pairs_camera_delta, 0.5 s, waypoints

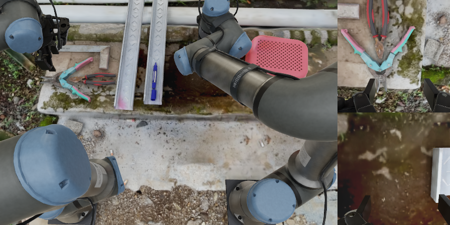R 140 -212 1044, 1 33 95, 100 4 -2, 88. L -389 -174 883, -5 42 91, 3 91 -42, 66. Camera 973, -1 -36 -93

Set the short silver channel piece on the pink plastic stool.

R: position x=+103 y=-7 z=+17 rotation rx=-1.5 ry=-0.5 rz=+0.2 grip=-1 | L: position x=+0 y=+0 z=+0 rotation rx=+0.0 ry=+0.0 rz=+0.0 grip=+1
